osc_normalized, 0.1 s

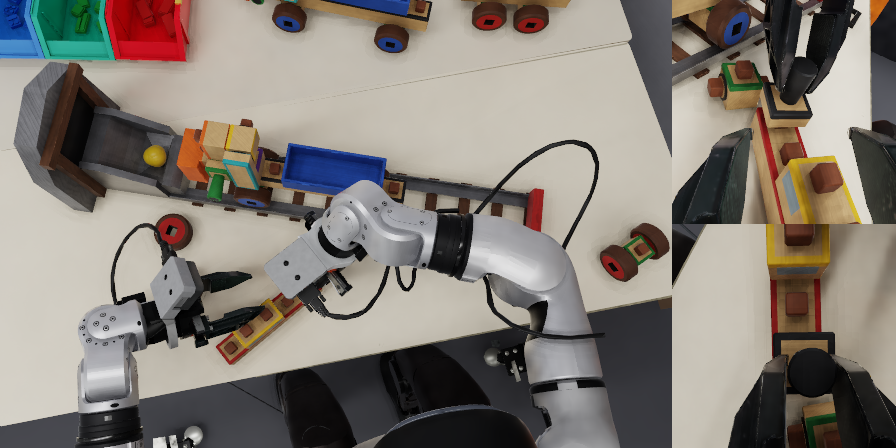R 249 82 80, -24 44 -86, 87 49 1, 18. L 239 153 103, 16 -93 -34, -91 -27 31, 43. Camera 138 62 822, 23 -4 -97, -17 -98 0

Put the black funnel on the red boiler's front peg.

[0.001, -0.001, -0.003, 0.000, 0.000, 0.000, 1.00, 0.000, 0.000, 0.000, 0.000, 0.000, 0.000, -0.06]
